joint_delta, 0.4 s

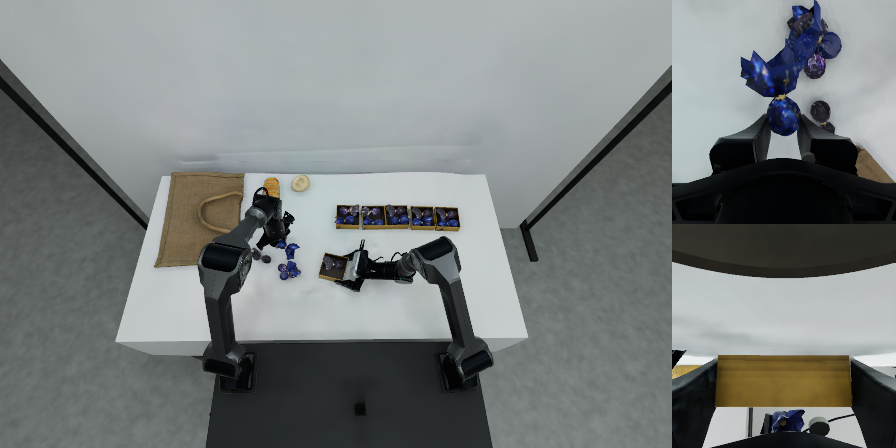R joints 19 141 -56 -57 -55 9, 322 8 16, 22 84 -49, -97 25 0, 84. L joints -14 122 -84 2 58 -62, 389 218 101, 0 1 -100, -75 67 1, 25. Camera -116 29 1141, 48 0 -88, 0 -100 0

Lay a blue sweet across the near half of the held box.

R500500500500500500498 L407508528525471329496
